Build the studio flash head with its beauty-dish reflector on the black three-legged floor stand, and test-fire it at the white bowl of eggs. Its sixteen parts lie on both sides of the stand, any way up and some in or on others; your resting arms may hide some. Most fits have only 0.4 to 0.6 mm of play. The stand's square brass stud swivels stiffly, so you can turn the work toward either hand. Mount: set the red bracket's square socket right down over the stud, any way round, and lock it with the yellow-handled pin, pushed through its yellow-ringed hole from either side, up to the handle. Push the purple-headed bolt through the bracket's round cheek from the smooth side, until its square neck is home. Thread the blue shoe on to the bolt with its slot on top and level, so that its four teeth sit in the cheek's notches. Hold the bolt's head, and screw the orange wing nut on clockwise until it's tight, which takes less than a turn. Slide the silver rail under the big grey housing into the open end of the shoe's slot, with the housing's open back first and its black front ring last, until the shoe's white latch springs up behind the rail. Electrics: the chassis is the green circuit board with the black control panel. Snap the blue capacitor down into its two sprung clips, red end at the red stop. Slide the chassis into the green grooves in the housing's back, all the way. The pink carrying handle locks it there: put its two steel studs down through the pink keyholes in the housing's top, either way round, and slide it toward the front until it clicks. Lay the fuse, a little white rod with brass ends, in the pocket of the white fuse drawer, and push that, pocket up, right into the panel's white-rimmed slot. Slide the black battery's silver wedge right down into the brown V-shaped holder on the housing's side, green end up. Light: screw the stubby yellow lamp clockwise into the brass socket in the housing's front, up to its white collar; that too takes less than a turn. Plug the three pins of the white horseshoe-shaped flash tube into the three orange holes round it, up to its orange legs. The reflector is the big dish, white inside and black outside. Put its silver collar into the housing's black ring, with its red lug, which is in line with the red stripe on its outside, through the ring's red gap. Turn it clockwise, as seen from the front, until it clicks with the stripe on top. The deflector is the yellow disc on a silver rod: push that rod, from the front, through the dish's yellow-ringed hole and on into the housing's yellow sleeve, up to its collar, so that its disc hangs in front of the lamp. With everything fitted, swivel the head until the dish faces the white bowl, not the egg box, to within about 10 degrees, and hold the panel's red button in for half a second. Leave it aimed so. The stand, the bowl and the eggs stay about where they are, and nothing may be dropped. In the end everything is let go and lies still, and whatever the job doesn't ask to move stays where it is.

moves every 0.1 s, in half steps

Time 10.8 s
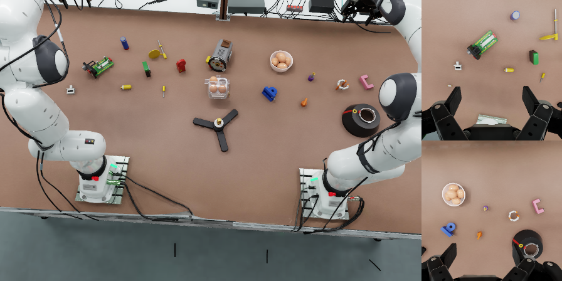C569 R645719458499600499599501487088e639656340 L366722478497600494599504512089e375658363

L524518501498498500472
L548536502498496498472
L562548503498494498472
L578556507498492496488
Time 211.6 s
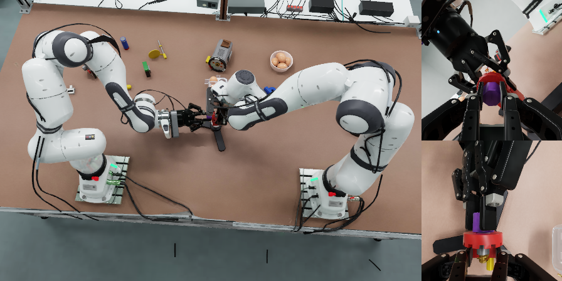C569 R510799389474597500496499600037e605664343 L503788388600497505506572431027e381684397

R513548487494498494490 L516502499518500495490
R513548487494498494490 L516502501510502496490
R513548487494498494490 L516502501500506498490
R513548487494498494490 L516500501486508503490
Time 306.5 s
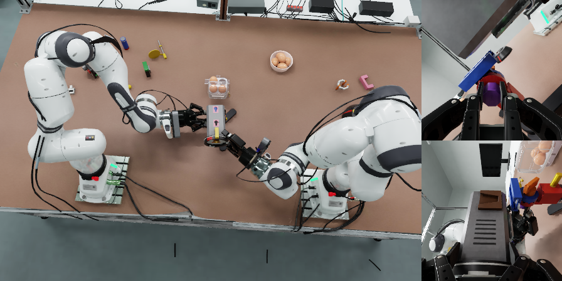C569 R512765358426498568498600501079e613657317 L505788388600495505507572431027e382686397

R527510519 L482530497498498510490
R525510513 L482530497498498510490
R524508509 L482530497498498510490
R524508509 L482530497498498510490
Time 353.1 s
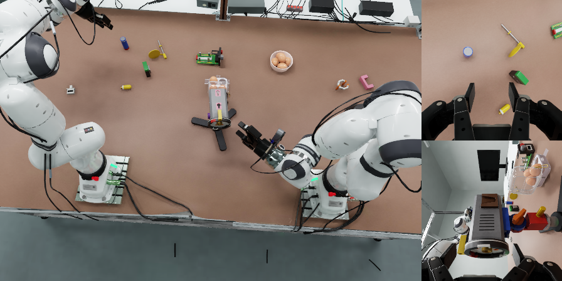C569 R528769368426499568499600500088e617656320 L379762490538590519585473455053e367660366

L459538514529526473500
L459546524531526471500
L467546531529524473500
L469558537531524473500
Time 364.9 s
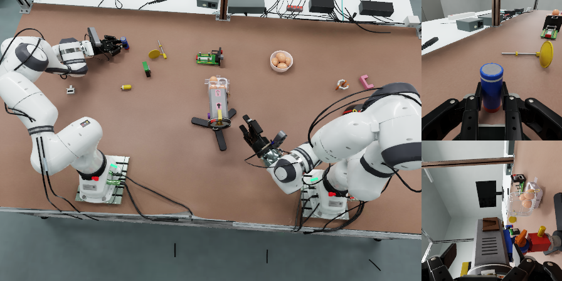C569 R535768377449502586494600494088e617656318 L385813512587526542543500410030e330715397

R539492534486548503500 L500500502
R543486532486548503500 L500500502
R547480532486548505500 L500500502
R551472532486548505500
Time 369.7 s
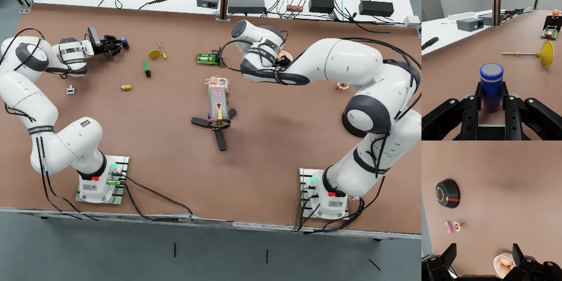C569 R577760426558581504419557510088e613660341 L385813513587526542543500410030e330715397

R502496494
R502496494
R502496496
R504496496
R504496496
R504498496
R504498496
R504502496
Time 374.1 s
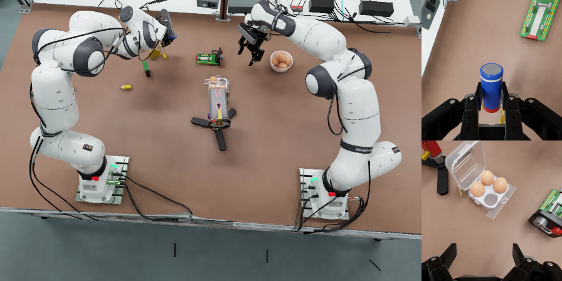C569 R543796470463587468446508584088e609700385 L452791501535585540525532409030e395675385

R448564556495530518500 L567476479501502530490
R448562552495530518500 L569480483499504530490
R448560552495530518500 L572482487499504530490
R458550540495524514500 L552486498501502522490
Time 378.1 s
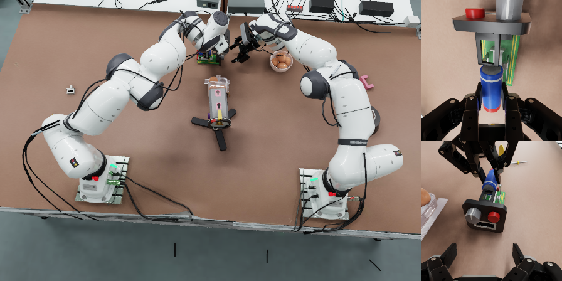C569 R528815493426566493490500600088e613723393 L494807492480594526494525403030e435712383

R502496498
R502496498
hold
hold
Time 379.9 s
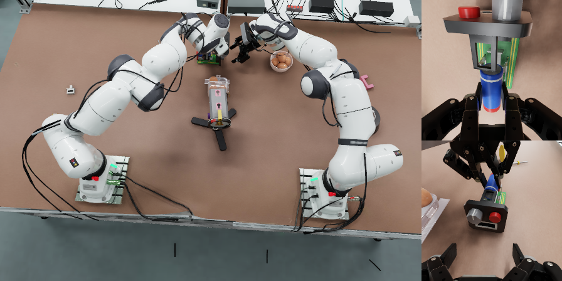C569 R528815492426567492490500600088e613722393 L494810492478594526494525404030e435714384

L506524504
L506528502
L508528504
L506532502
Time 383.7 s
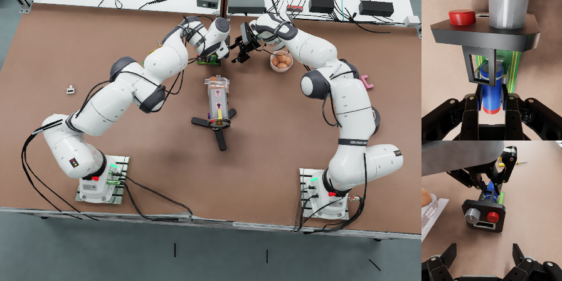C569 R528815493426566493490500600088e613722393 L494815492477593527493527404030e436718384

L493528486
L488526492498500500490
L482524499498496500490
L488522502500500500490
L494520506502502498490
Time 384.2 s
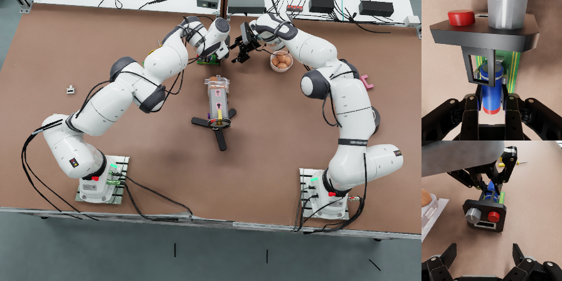C569 R528815493426566493490500600088e613722393 L494815492477593528493527404030e436718384

L504520502500506496490
L514520495500508494490
L514522489498506494490
L511524480496504496490
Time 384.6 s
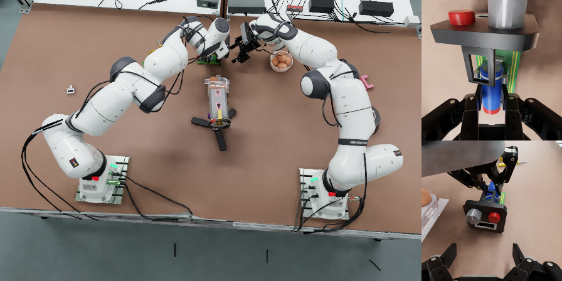C569 R528815493426566493490500600088e613722393 L494815493478593528493527404030e436718384

L501526480494500498490
L495528480494498500490
L491528480494496500490
L491526486494498500490
L490524490496500500490
L490524492
L494524490
L498524490496502498490
L498524490
L498524490
L498524490
L498524490
L498522490
L498522490
L498522490
L498522490
L498522488
L495520486
L495524486
L495526484
L495530482494502500490
L493532482494502500490
L493532482494502500490
L493532482494502500490
L493532482494502500490
L493532482494502500490
L493532482494502500490
L493532482494502500490
L493532482494502500490
L493532482494502500490
L498526490496502500490
L502518498500504500490
L504522494498506500490
L508526492498508498490
L502528490496504500490
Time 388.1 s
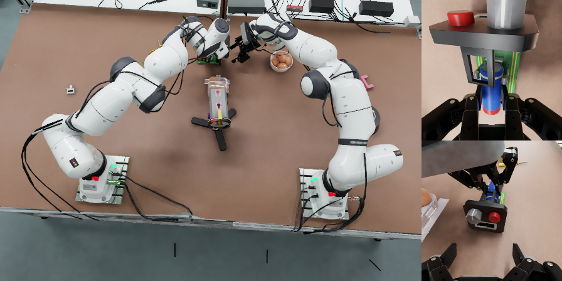C569 R528815493426566493490500600088e613722393 L494815493478593529492527404030e436718384

L496530488496502502490
L488530496498498502490
L482528503498496504490
L488526506500498502490
L494522512502500500490
L504522506502504498490
L514522501502508496490
L514526493500506496490
L511528486496504498490
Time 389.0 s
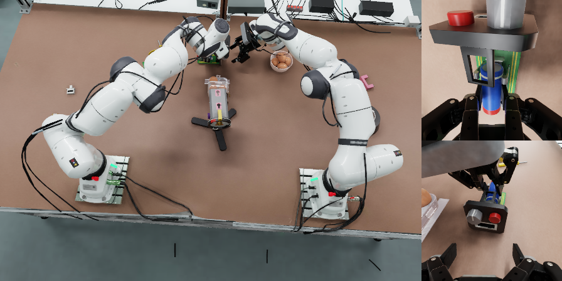C569 R528815493426566493490500600088e613722393 L494815493479593529492528404030e436718384

L501530484496498500490
L495530484494496502490
L491532484494494502490
L490530490496496502490
L490528494
L488526496498498502490
L492526496
L498526494498500500490
L498526494
L498526494
L498526494
L498526494
L498526494
L498526494
L498526494
L498526494
L498520496
L498514496
L498506496
L500500498
L498500498500500500514
L498500498500500500509
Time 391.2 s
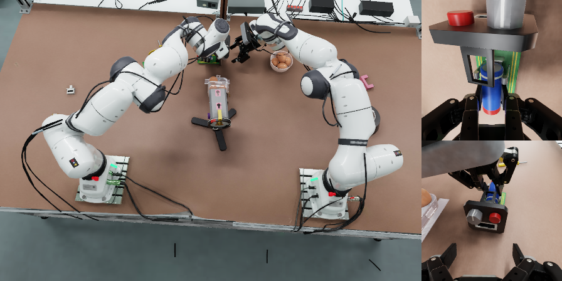C569 R528815493426566493490500600088e613722393 L494815493479593529492528404032e436718384

L498500498500500500509
L500500498
L504496500
L506494500
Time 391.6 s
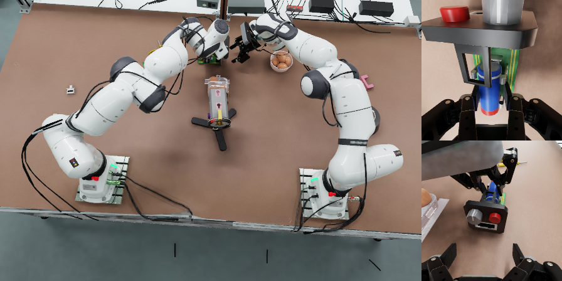C569 R528815493426566493490500600088e613722393 L494816493478593529492527404038e436718384

L506494500
L504494500
L504494500
L502494498
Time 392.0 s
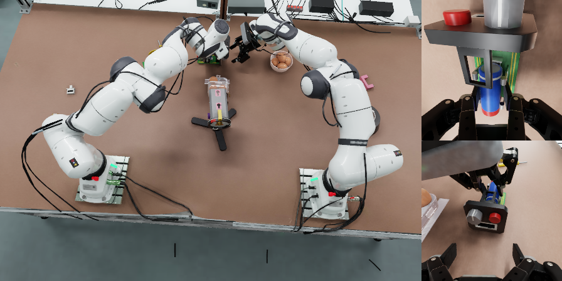C569 R528815493426566493490500600088e613722393 L494816493479593529492528404038e436717384

L500496498
L500496500
L498496500
L500496498494502490500
L500496498487502481500
L498498496481504471500
L494498494474506463500
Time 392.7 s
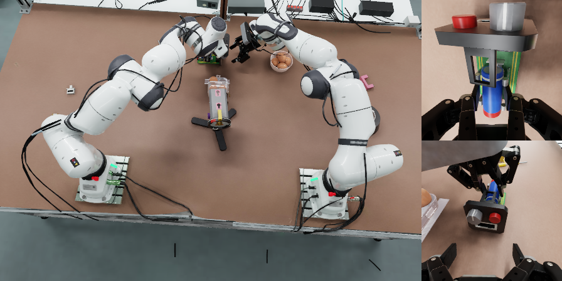C569 R528815493426566493490500600088e613722393 L495815494486595527492526404038e434715386

L494498492472506461500
L494498490472506459500
L498498488472506459500
L501500486474506459500
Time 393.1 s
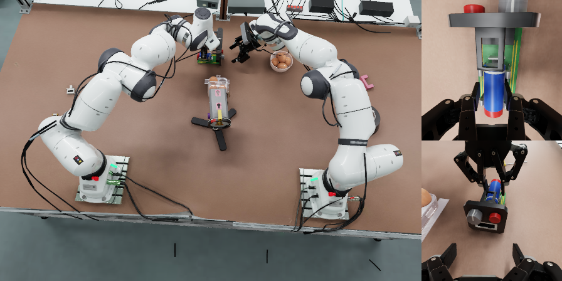C569 R528815493426566493490500600088e613722393 L495815494504599515494516401038e427710390

R502480494500508496500 L502500488474506461500
R504466492500516494500 L502498488479506465500
R504458488500518492500 L502498490481504469500
R503448482498522490500 L502496492481504469500
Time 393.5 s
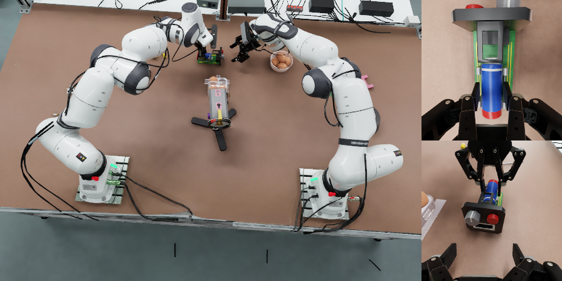C569 R528813493427568497494498600088e613718392 L495815493519598506493507400038e421708395

R501448478498524490500 L504496492481504467500
R501460480496522490500 L502496494485504471500
R497476482496520492500 L498498496489502480500
R495490486496518492500 L498498496491502486500
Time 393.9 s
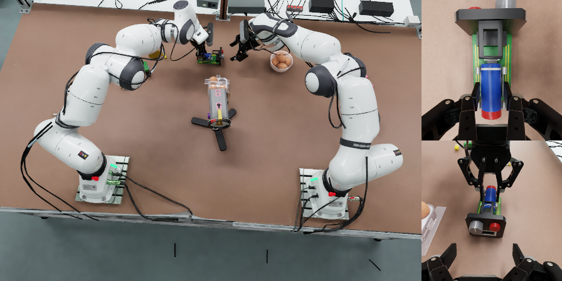C569 R527808491429570502501498600088e612709390 L495815493528596500492502400038e417708397

R498498492496516494500 L502498496494500490500
R498502496496514494500 L502498494494500492500
R496502500496512496500 L500500496496500492500
R494502502498510498500 L496500498496500494500
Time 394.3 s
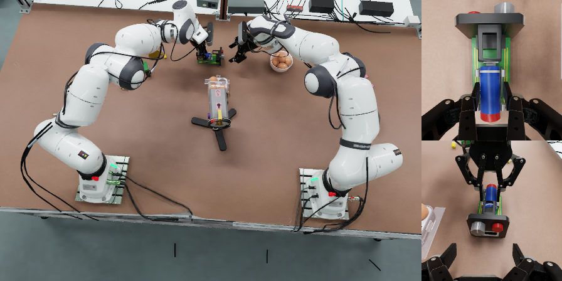C569 R525809490430571503504499600088e611708389 L496815492531595499492501400038e417708397

R496500504498510498500 L494500498
R498500506498510498500 L496500498
R498498506498508498500
R500496508498508498500
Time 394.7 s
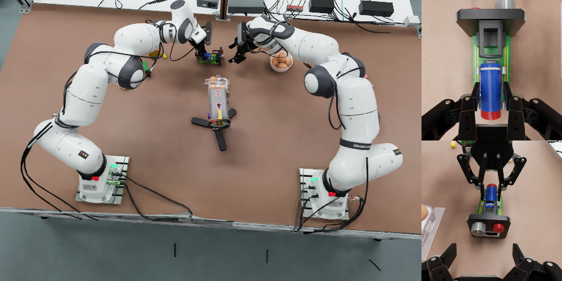C569 R525810490430571504504499600088e610708389 L495815492532595498492500400038e416708398

R500496508498508498500
R500496508498508498500
R500496506498508498500
R498496504
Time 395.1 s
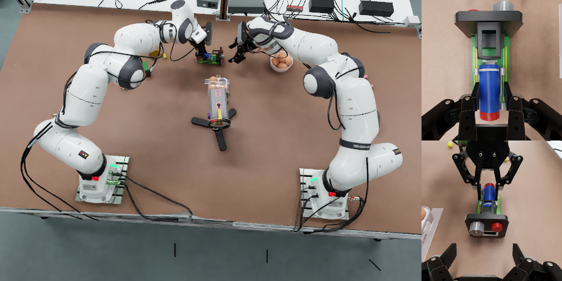C569 R525810490431572505507499600088e610708389 L495815492533595497492500400038e416708398

R498494504
R500492502
R502494502
R502496502
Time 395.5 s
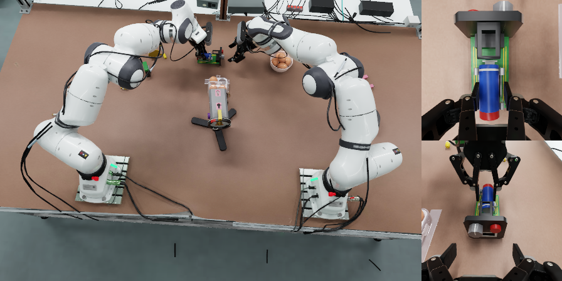C569 R525809491431572506508499600088e609708388 L495815492532595497492500400038e416708398

hold
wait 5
R488512498
R478524499
R466536499
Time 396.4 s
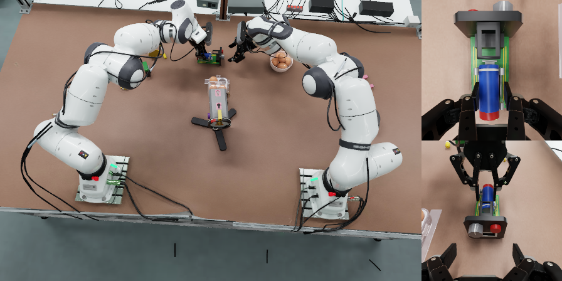C569 R525810490431572506508500600088e608708388 L495815492532595497492500400038e416708398

R456546502
R462538510
R463538518
R465534521
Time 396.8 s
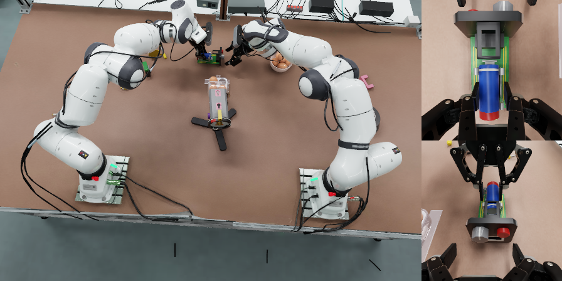C569 R520814489431572504507501600088e606712389 L495815492532595497492500400038e416708398

R467532523
R473526521
R475524521
R477522521
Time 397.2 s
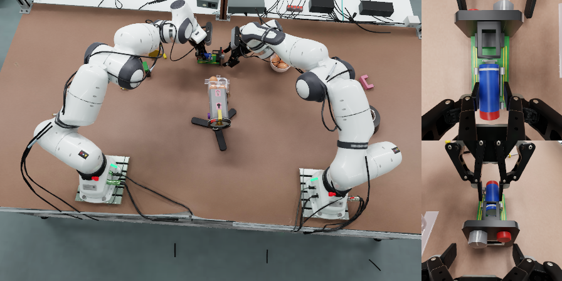C569 R518817489431572504507501600088e605716389 L495815492532595497492500400038e416708398

R477522521
R477524521
R477526519
R479524519
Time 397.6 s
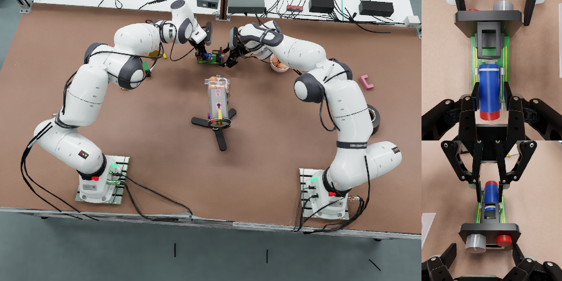C569 R516819489430572504507502600088e604718389 L495815492532595497492500400038e416708398

R483520519
R487516517
R489514516
R491512516
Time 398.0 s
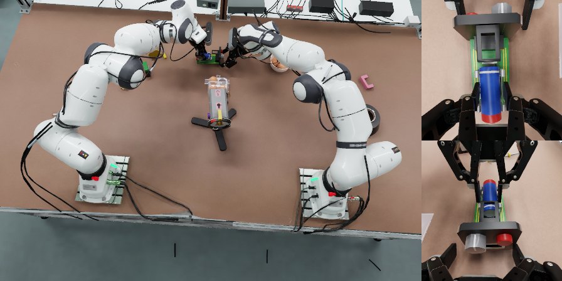C569 R515819490430571504507501600088e604720389 L495815492532595497492500400038e416708398

R491512514
R493512514
R494510510
R496506506
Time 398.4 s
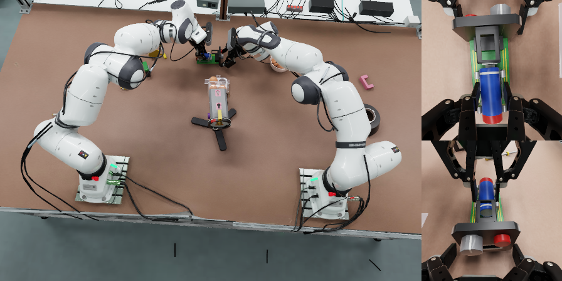C569 R514821491431572506508500600088e603722389 L495815492532595497492500400038e416708398

hold
R502496502
R502494500
R502494498
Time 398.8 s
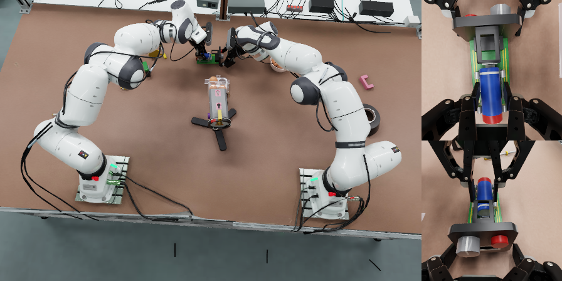C569 R513821492431572506508499600088e603724390 L495815492532595497492500400038e416708398

R504496496
R504498496
R504498496
R504498496
R504498496
R504498496
R502498494
R502498494
R502500494
R502500494
R504500494
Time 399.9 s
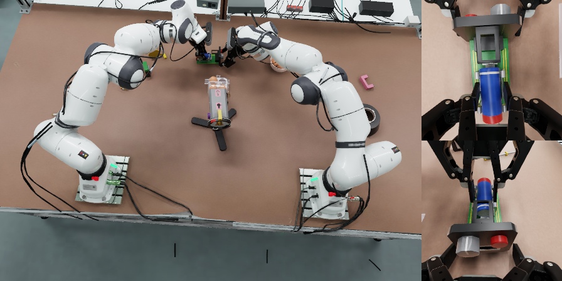C569 R514821492431572506508499600088e603724390 L495815492532595497492500400038e416708398

R502498496
R502498496
R502496498
R502496498
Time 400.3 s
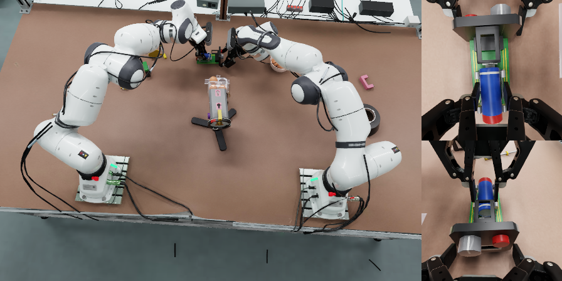C569 R514821492431572506508500600088e603723390 L495815492532595497492500400038e416708398

R502496498
hold
hold
hold
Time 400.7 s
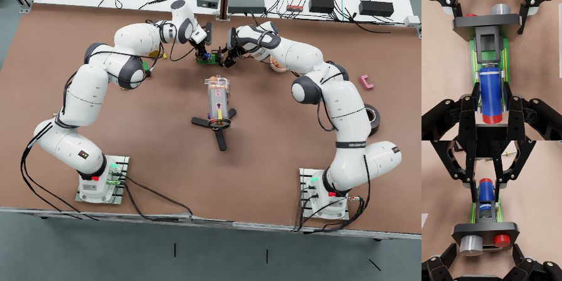C569 R514820491431572506508500600088e603722389 L495815492532595497492500400038e416708398

hold
R500502502500500500460
R500502502500500500460
R500502502500500500460
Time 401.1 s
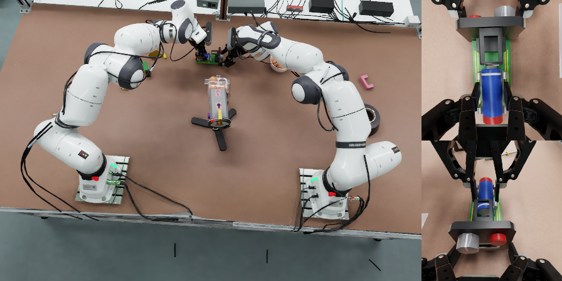C569 R514821491431572505508500600077e603722390 L495815492532595497492500400038e416708398

R500502502500500500460
R498502502500500500460
R498502502500500500460
hold
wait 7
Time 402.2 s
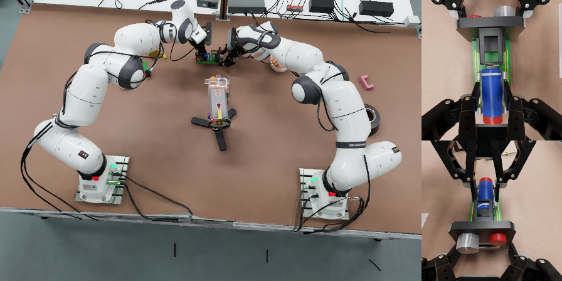C569 R514821491431572505508500600077e603722390 L495815492532595497492500400038e416708398

L500500502500500500462
L500500502500500500462
L500500502500500500462
L500500502500500500471
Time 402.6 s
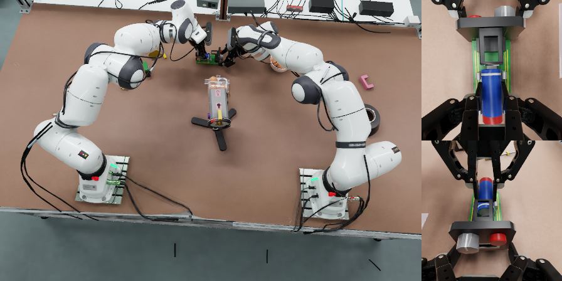C569 R514821491431572505508500600077e603722390 L495815492532595497492500400030e416708398

L500500502500500500471
L500500502500500500471
hold
hold
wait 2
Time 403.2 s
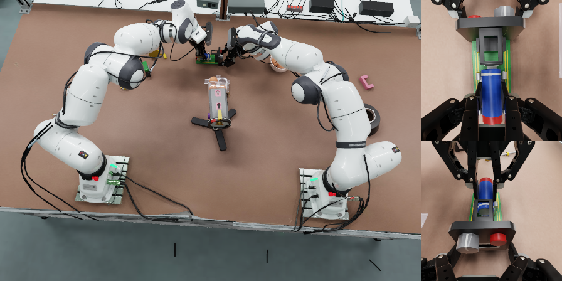C569 R514821491431572505508500600077e603723390 L495815492532595498492500400030e416708398

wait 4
L508498498
L514498493
L520498493500500498490
L526500491
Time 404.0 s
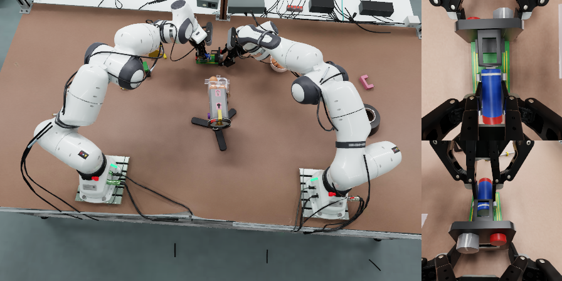C569 R514821491431572505508500600077e603723390 L496815492532595497492500400030e416708398

L526500491500500494490
L524502493500500492490
L524506491500500490490
L522510491498500488490
L518516491497500486490
L514520493497500484490
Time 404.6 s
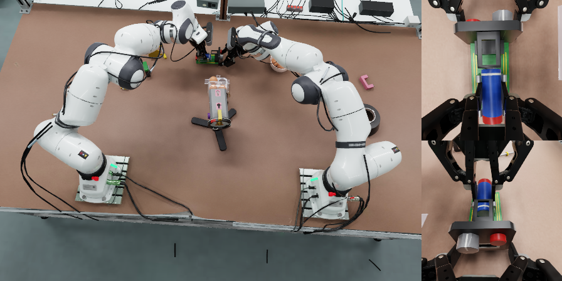C569 R514821491431572505508500600077e603723390 L496815492533594497493500400030e416708398

L512522494497502484490
L506524492497502486490
L502528494500502488490
L498530494500502490490
